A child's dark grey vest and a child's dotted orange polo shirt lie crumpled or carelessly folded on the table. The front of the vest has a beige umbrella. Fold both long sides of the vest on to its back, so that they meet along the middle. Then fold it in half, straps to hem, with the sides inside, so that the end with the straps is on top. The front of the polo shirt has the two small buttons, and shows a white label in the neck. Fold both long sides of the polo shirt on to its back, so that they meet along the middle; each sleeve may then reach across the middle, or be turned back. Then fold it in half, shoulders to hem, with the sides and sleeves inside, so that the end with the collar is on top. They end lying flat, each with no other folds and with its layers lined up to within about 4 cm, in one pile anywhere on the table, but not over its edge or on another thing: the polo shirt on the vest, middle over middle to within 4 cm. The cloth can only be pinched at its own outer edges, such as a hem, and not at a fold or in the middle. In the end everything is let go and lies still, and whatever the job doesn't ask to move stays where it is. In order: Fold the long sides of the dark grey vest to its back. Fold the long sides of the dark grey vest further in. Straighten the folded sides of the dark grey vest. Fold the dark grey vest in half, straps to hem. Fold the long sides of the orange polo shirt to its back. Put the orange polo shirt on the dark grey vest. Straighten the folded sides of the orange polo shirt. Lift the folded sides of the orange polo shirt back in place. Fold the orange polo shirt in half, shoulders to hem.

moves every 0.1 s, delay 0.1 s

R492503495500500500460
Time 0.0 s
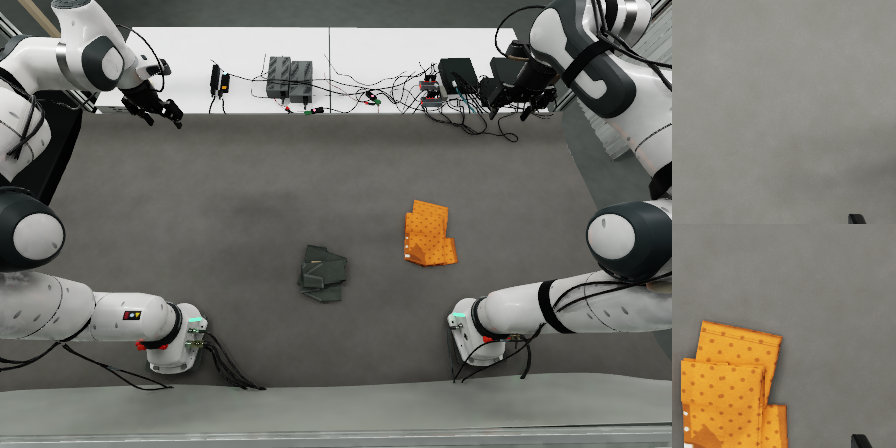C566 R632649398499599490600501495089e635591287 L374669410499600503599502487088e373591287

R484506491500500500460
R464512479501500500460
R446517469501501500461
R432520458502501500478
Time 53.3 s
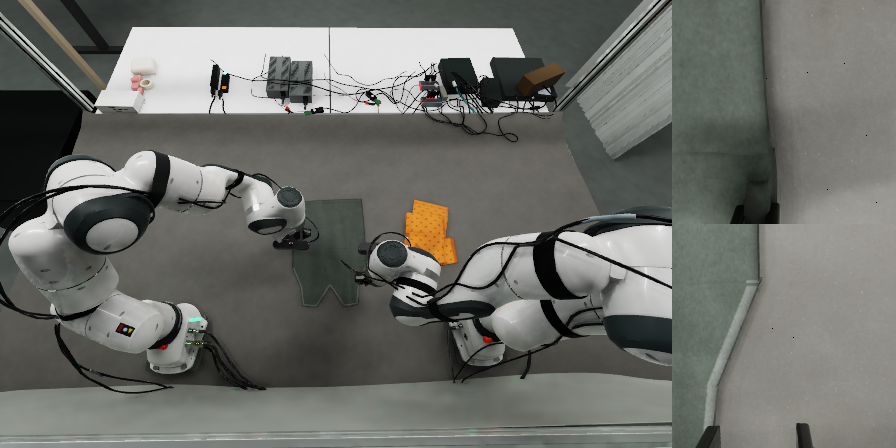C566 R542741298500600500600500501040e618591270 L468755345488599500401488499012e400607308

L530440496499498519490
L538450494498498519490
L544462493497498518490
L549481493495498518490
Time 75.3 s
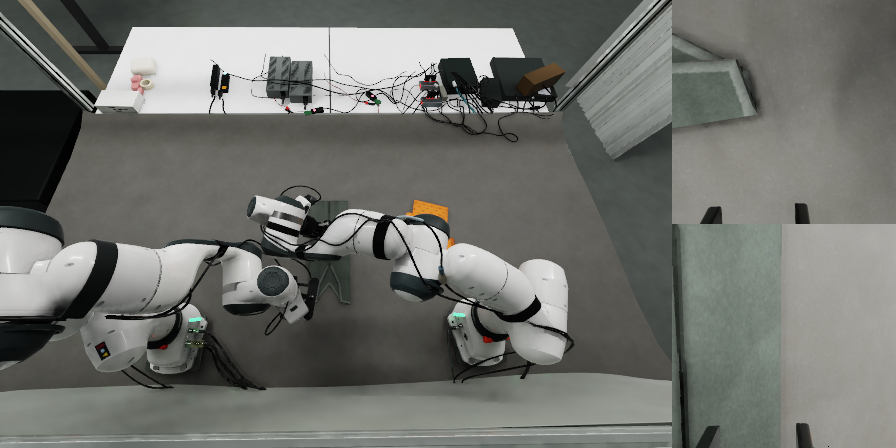C566 R507746347568573504573432503040e561655298 L471743283499600500484500401039e392591269

R526472519493481508500 L490487480
R533471502492480508500 L488486480
R534477478491477509500 L487486480
R533485462491474510500 L486486481
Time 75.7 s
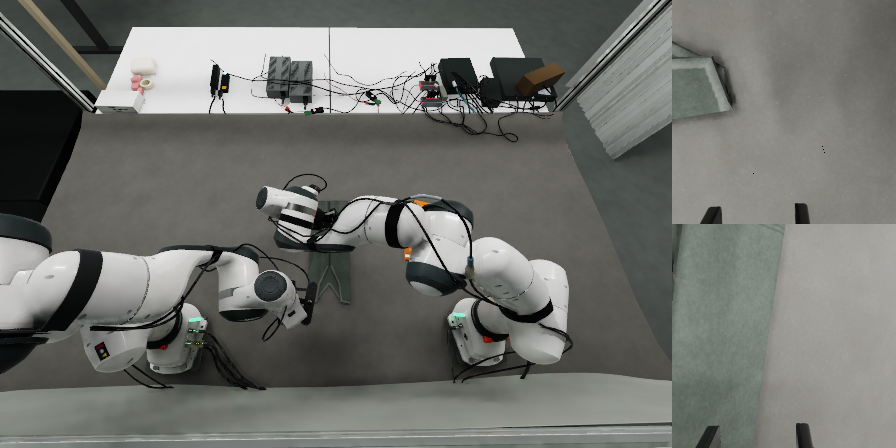C566 R511740354560580511577440519040e567636298 L469740278499600499484499401039e389590265

R532491450491470513500 L487485483
R532495446491466514500 L487484485
R532496444490462517500 L494490497501496493500
R532495443489459519500 L501496509500491487500
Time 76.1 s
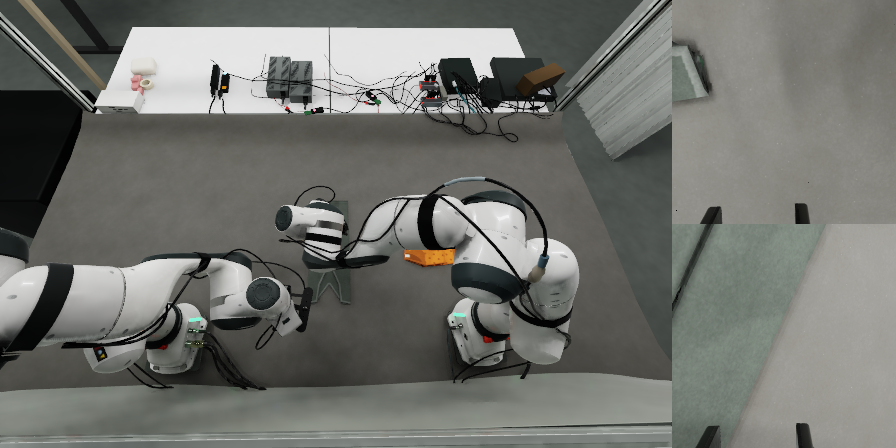C566 R516739339543588519575453547040e581614291 L467736274499600499484499401039e383589261

R531493442488457520500 L508505518500487481500
R531491443487456521500 L511512523500485477500
R529490444488456521500 L514518520500488482500
R526490446489458521500 L516523515500492489500
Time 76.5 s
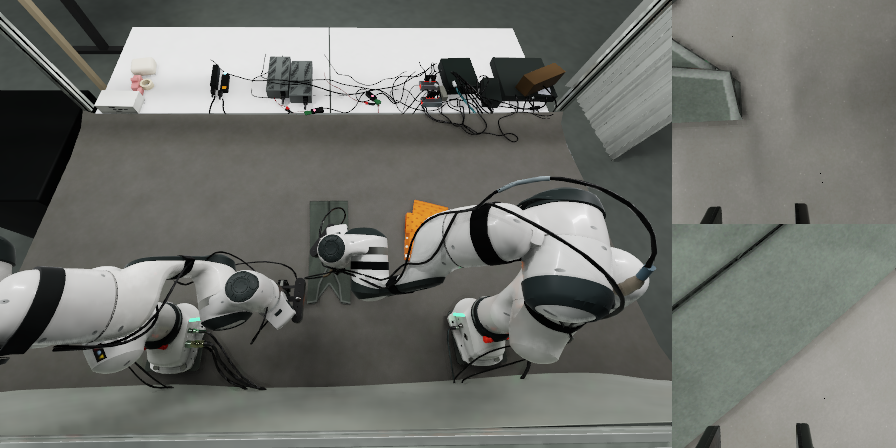C566 R523740318514597520553475581040e600598282 L470736279518598499497500400039e380589261

R522489449490464519500 L519527507500496496500
R517489454491469517500 L523528503
R511488460493475515500 L525528500
R506489464494478513500 L526527500
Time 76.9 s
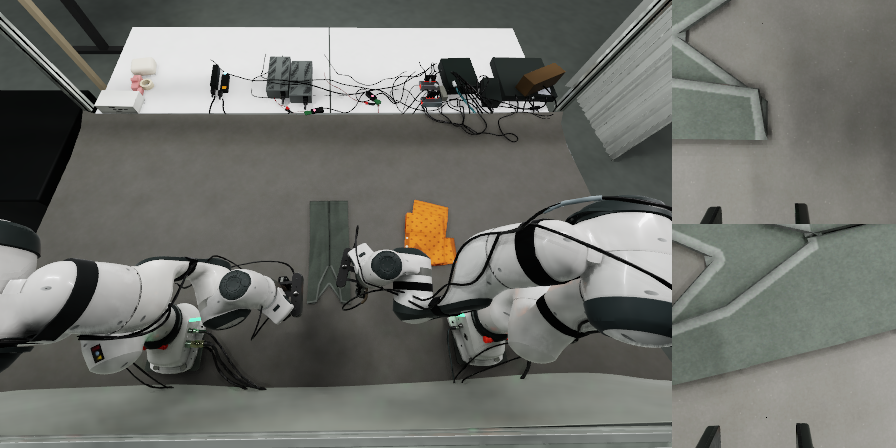C566 R532741300490599509520493598040e615592275 L472740282524597501501501400039e387590265

R499492465495482511500 L525527500
R494496463496485510500 L524527499
R477510467497491507500 L525530496
R463523473498495505500 L527533494
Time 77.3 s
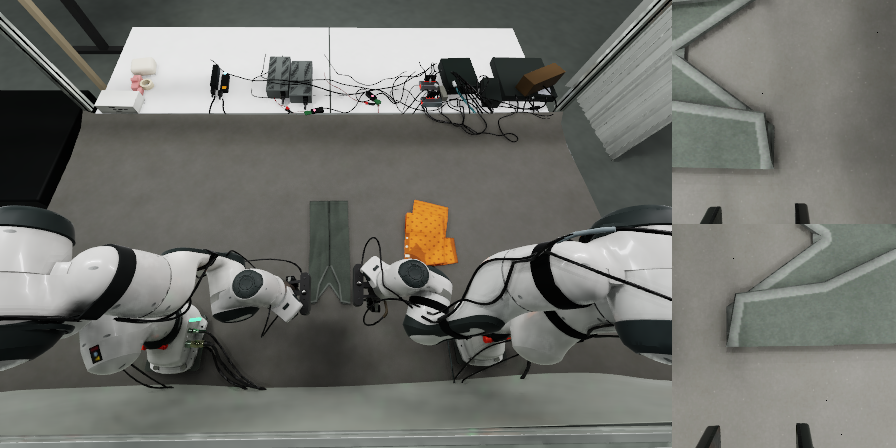C566 R536742285478598501500499600040e618591270 L478746283524597501502501400039e398593270

R453533485499498503500 L526534494
R446544496 L525534495
R446547502 L521532496
R448546506498503499500 L517529497
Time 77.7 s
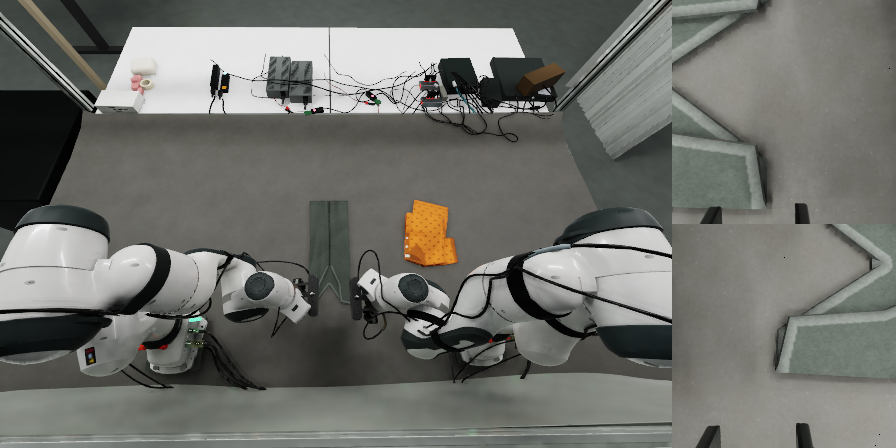C566 R531747280475597500496499600040e610593271 L483752283524597500502500400039e406596272

R455538508498503500500 L513524498
R461530508 L511520498
R468519508 L508515497
R473511508 L507512497
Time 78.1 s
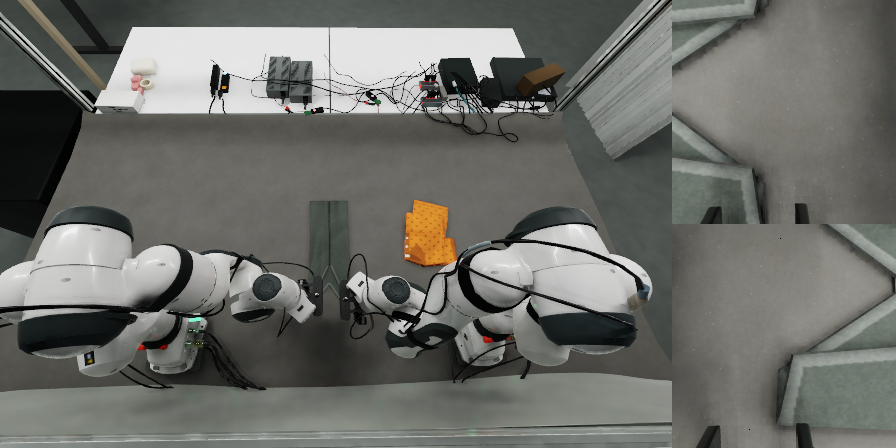C566 R524757280476597499497500600040e596599274 L486756283523597500502500400039e412599273

R476506508 L505510497
R477504508 L505509497
R477504508 L504509497
R479505508 L504509497
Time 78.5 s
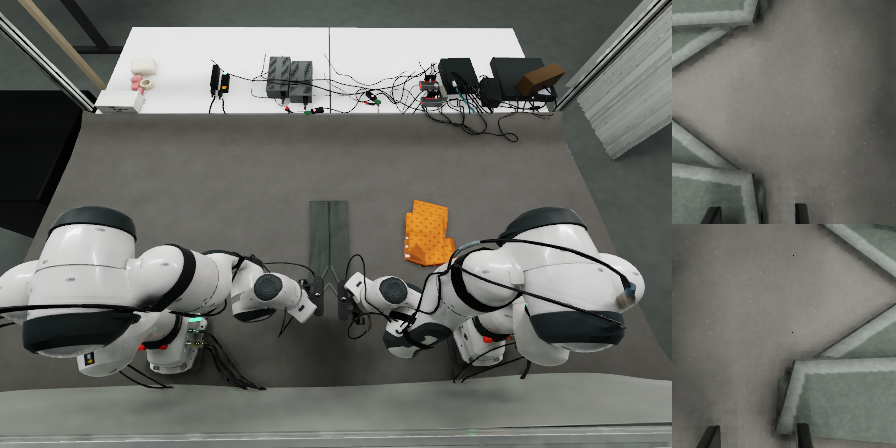C566 R523758280476597499498500600040e593601274 L486757283523597500502500400039e413600274

R482504508 L504509497
R486503505 L503507497
R491500502 L502505498
R497499500 L501502499
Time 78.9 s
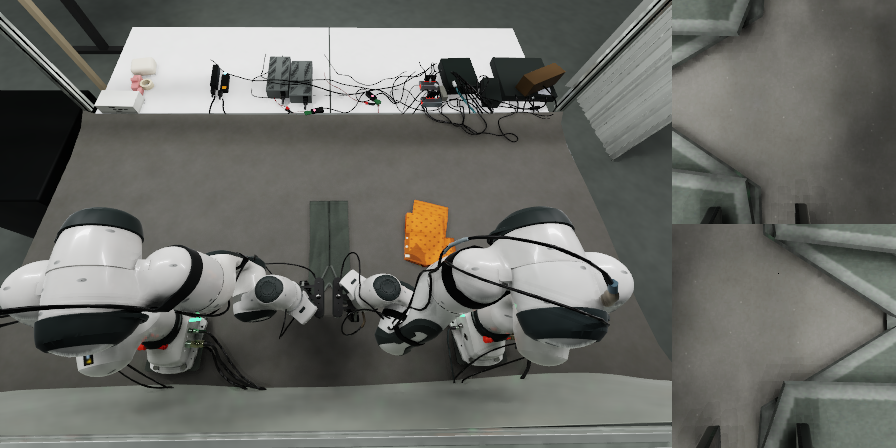C566 R518759282475597499499500600040e591602276 L487759282524597500502500400039e415601274

R502499498
R504499498 L498499500
R504499499 L498499500
R504499499 L498499500
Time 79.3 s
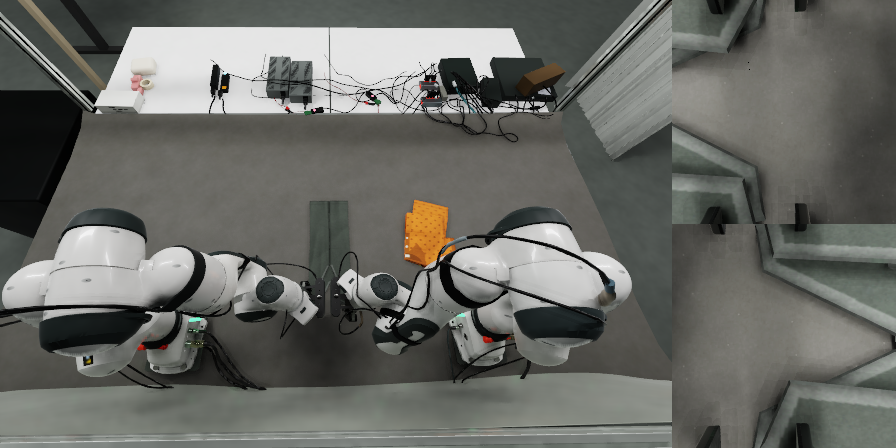C566 R517759282475597499499501600040e590603276 L488759282524597501502500400039e416602274

R504499499 L498499500
R504499499 L498499500
R503499499 L498499500
R503499499 L498499500
R503498499 L498499500
R503498499500500500460 L498499500500500500460
R503498499500500500460 L498499500500500500460
R503498499500500500460 L498499500500500500462
R503499499500500499476 L497500500500500500479
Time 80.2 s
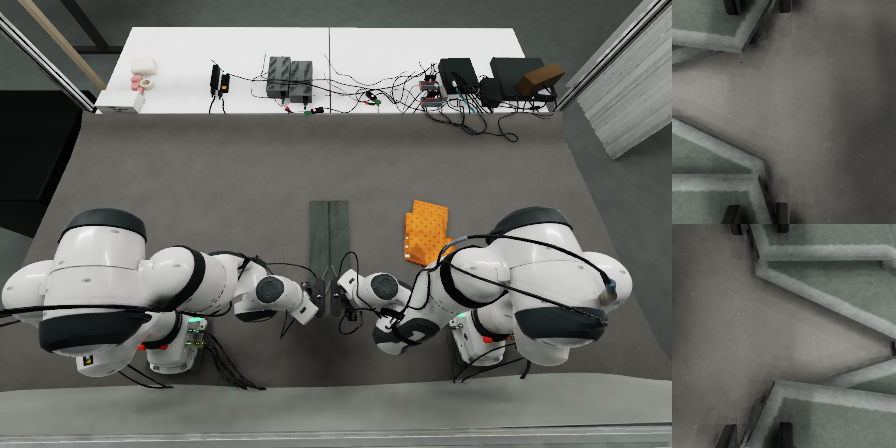C566 R517759282475597499499501600019e590603276 L488759282524597501502500400017e416602274

R502500499500500499486 L497500500500500500485
R501499499500500500486 L498500500500500500486
R500499500500500500486 L498500500500500500486
hold
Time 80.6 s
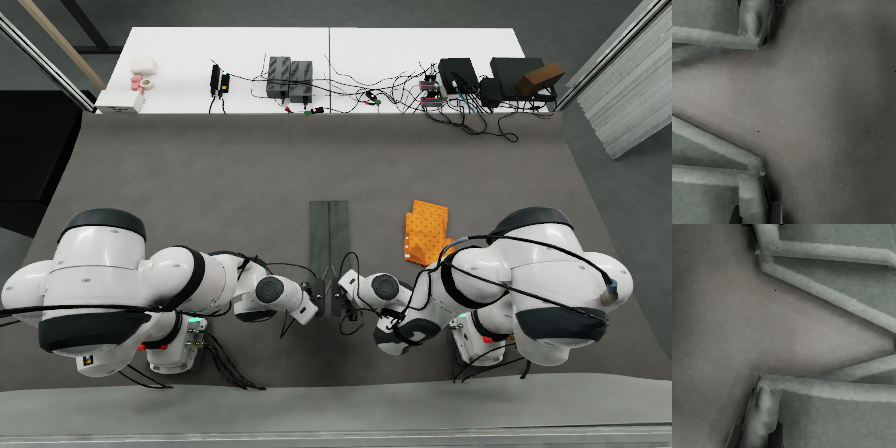C566 R518759282476597499499501600014e590603276 L487759282524597501502500400013e416602274

hold
hold
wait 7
R499493500 L501493500
R500486501 L501486501
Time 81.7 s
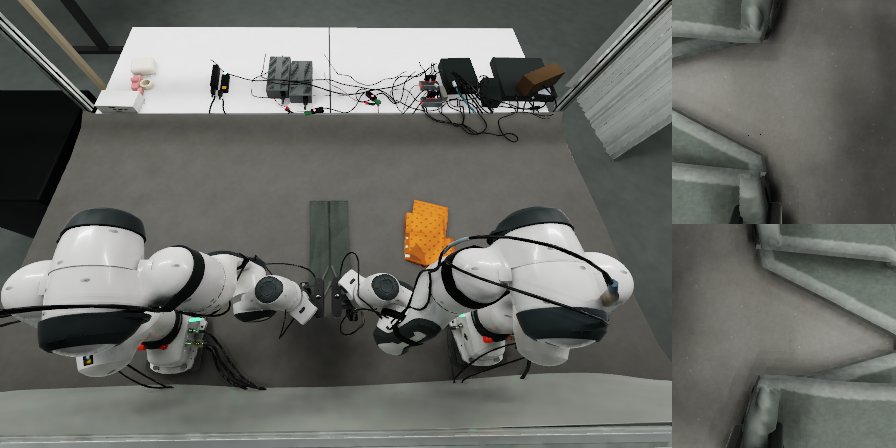C566 R518759282476597499499501600014e591602275 L487759282524597501502500400013e415601274

R499470505499500500490 L500470505498500500490
R499455509 L500455508
R499440520498500501490 L499439519497501500490
R500431529497500502490 L498429530498501500490
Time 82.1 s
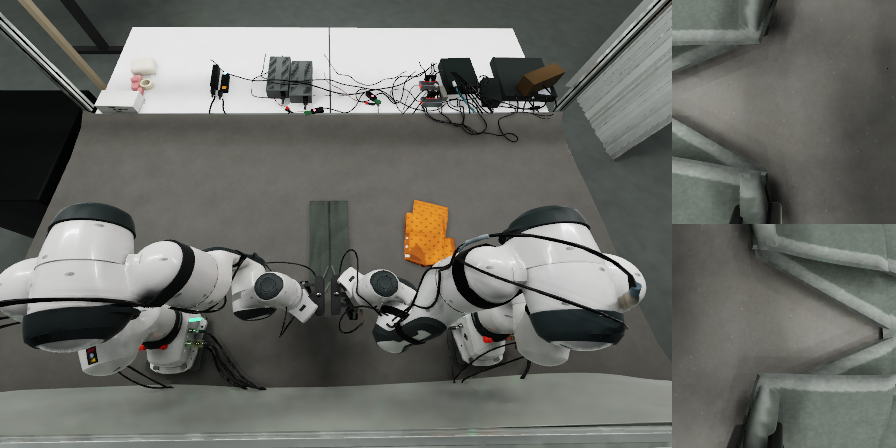C566 R518754283478597497499502600014e596599275 L487754283524597498503498400013e410599275

R502429540497499502490 L495427538497501499490
R503431548497499502490 L494430541497501499490
R502436551497499502490 L497433540496501499490
R499439553497500503490 L501436539495501498490
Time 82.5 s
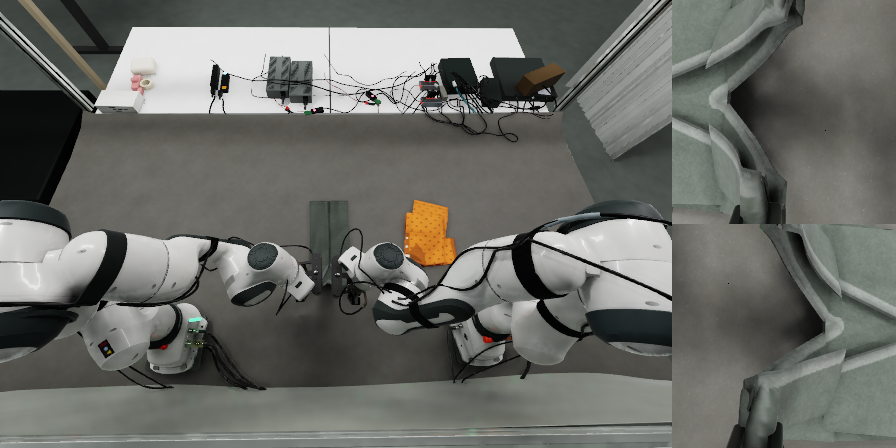C566 R520735293478597493499507600014e614592273 L484736296523597496503496400013e393592271

R494442554493500503490 L506437540491501498490
R491443555490500502490 L508439542487501497490
R489446559487500502490 L511442546484501496490
R487449563487500502490 L513444549483501496490
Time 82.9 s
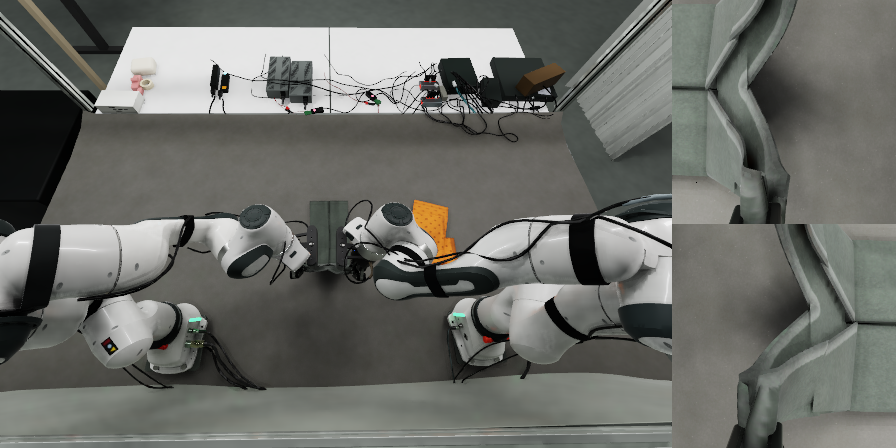C566 R522719306478596485499515599014e625590272 L481720310521597490503489401013e383589267

R486458569487500502490 L515452554482501496490
R485467574487500502490 L518459557482501495490
R483483579486500501490 L521475562481502495490
R481498585486500500490 L524489566481502495490
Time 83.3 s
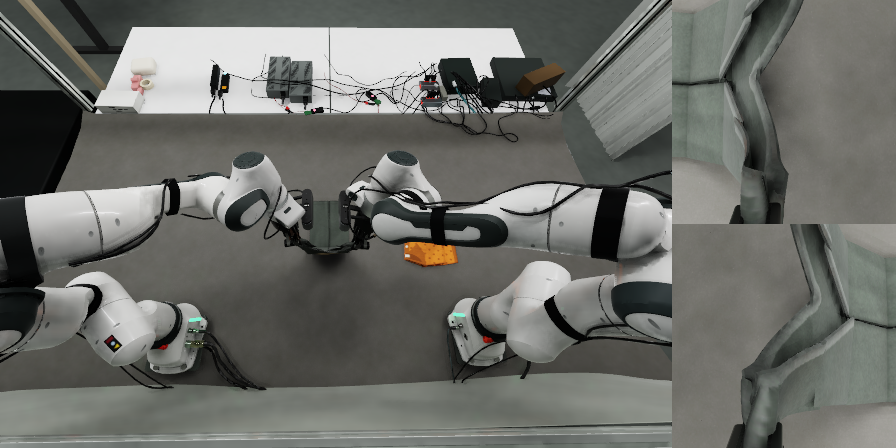C566 R523703322476593471498529596014e625590276 L478706327521595477504476403013e383590272

R479517589486500499490 L525505569481502495490
R478530590487500498490 L527516570480502495490
R479543588486500498490 L527527568480502495490
R480550585486500498490 L528533567480502495490
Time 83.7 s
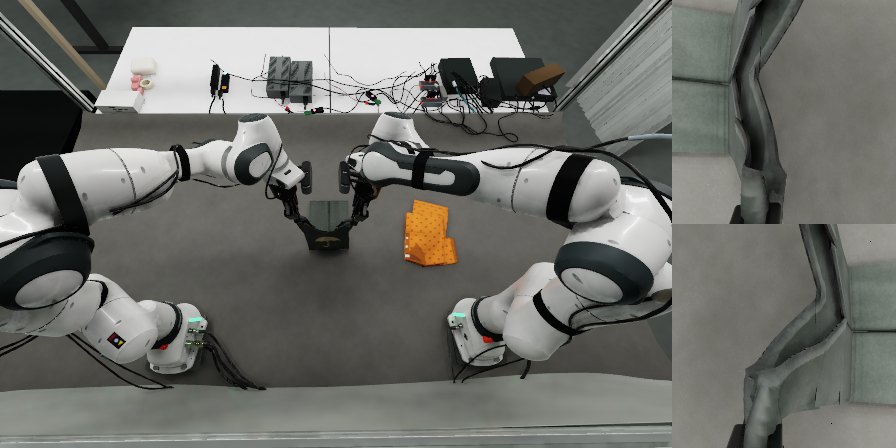C566 R523702342476587458498543590014e614595289 L477706346521590463505461408013e391595288

R482557581486500499490 L528540563481502494490
R484561578486500499490 L527543560481502494490
R486565574485500499490 L527547557481501493490
R486568571485500500490 L526550555481501493490
